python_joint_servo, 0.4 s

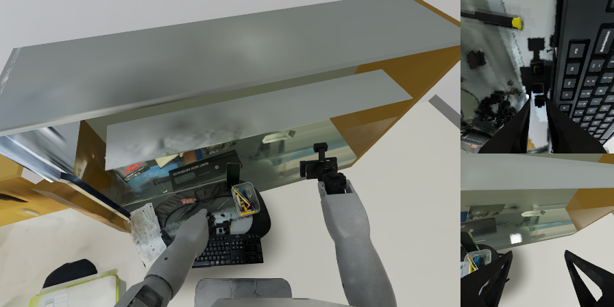R joints 7 -8 1 97 1 -40 1, 586 -278 346, 77 -6 -63, 3 -99 14, 89. L joints 4 14 -32 -54 -57 19 49, 384 173 13, 0 0 -100, -100 -6 0, 27. Torso joints -240. Base. Camera 161 61 1088, 53 0 -85, 0 -100 -1
right.servo_j([0.119, -0.143, 0.010, 1.688, 0.009, -0.690, 0.011])
right.gripper.move(0.089)
left.servo_j([0.076, 0.241, -0.564, -0.941, -0.994, 0.334, 0.853])
left.gripper.move(0.027)
torso.move(-0.240)
base.move(0.000, 0.000, 0.000)

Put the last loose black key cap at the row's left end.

left.servo_j([0.079, 0.238, -0.564, -0.938, -0.994, 0.331, 0.849])
left.gripper.move(0.026)
